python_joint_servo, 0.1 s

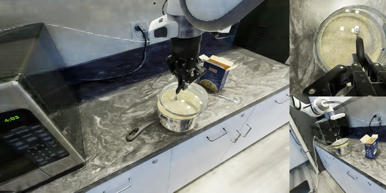R joints 22 18 -1 -100 -5 116 -79, 602 203 180, 1 -9 -100, -98 -18 1, 14. Camera 323 458 466, 69 -29 -67, -45 -89 -8
arm.servo_j([0.379, 0.310, -0.026, -1.745, -0.092, 2.031, -1.376])
arm.gripper.move(0.014)

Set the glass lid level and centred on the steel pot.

arm.servo_j([0.392, 0.348, -0.029, -1.744, -0.114, 2.069, -1.342])
arm.gripper.move(0.000)
